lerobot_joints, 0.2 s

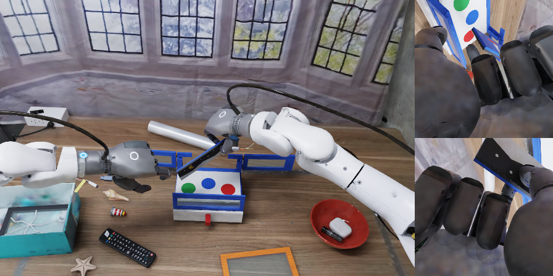R joints 1 -43 -60 -103 -44 4 41, 644 -22 237, 30 -9 -95, -84 -50 -22, 6, tips -41 -153 231, -40 -167 230, -17 -140 136, 2 -141 135, 18 -144 125. L joints -25 76 98 -103 51 -31 22, 534 145 214, 43 -17 -89, 47 -80 38, 31, tips -61 144 228, -59 183 227, -28 144 137, -6 148 132, 11 151 128. Camera -40 31 918, 72 -2 -69, 0 -100 3
{"right_j1.pos": 1.1, "right_j2.pos": -43.3, "right_j3.pos": -60.2, "right_j4.pos": -102.8, "right_j5.pos": -44.1, "right_j6.pos": 3.6, "right_j7.pos": 40.7, "right_grip.pos": 6, "right_thumb_x.pos": -41.0, "right_thumb_y.pos": -153.2, "right_thumb_z.pos": 231.4, "right_index_x.pos": -40.0, "right_index_y.pos": -166.5, "right_index_z.pos": 230.1, "right_middle_x.pos": -16.7, "right_middle_y.pos": -140.1, "right_middle_z.pos": 135.6, "right_ring_x.pos": 2.2, "right_ring_y.pos": -140.6, "right_ring_z.pos": 134.7, "right_little_x.pos": 18.1, "right_little_y.pos": -144.3, "right_little_z.pos": 124.7, "left_j1.pos": -25.5, "left_j2.pos": 75.8, "left_j3.pos": 98.2, "left_j4.pos": -103.2, "left_j5.pos": 50.7, "left_j6.pos": -31.1, "left_j7.pos": 22.3, "left_grip.pos": 32, "left_thumb_x.pos": -60.8, "left_thumb_y.pos": 143.8, "left_thumb_z.pos": 227.6, "left_index_x.pos": -58.7, "left_index_y.pos": 183.5, "left_index_z.pos": 227.1, "left_middle_x.pos": -27.6, "left_middle_y.pos": 143.9, "left_middle_z.pos": 136.6, "left_ring_x.pos": -6.2, "left_ring_y.pos": 147.7, "left_ring_z.pos": 132.5, "left_little_x.pos": 11.4, "left_little_y.pos": 151.5, "left_little_z.pos": 127.8}

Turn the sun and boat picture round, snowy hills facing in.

{"right_j1.pos": -0.4, "right_j2.pos": -40.2, "right_j3.pos": -59.5, "right_j4.pos": -100.6, "right_j5.pos": -43.0, "right_j6.pos": -4.4, "right_j7.pos": 43.5, "right_grip.pos": 0, "right_thumb_x.pos": -41.0, "right_thumb_y.pos": -153.2, "right_thumb_z.pos": 231.4, "right_index_x.pos": -40.1, "right_index_y.pos": -167.0, "right_index_z.pos": 230.2, "right_middle_x.pos": -16.7, "right_middle_y.pos": -140.1, "right_middle_z.pos": 135.6, "right_ring_x.pos": 2.2, "right_ring_y.pos": -140.6, "right_ring_z.pos": 134.7, "right_little_x.pos": 18.1, "right_little_y.pos": -144.3, "right_little_z.pos": 124.7, "left_j1.pos": -22.5, "left_j2.pos": 75.0, "left_j3.pos": 99.2, "left_j4.pos": -96.7, "left_j5.pos": 44.8, "left_j6.pos": -31.7, "left_j7.pos": 24.7, "left_grip.pos": 34, "left_thumb_x.pos": -60.8, "left_thumb_y.pos": 143.9, "left_thumb_z.pos": 227.6, "left_index_x.pos": -58.6, "left_index_y.pos": 183.3, "left_index_z.pos": 227.0, "left_middle_x.pos": -27.6, "left_middle_y.pos": 143.8, "left_middle_z.pos": 136.7, "left_ring_x.pos": -6.2, "left_ring_y.pos": 147.7, "left_ring_z.pos": 132.5, "left_little_x.pos": 11.3, "left_little_y.pos": 151.6, "left_little_z.pos": 127.7}
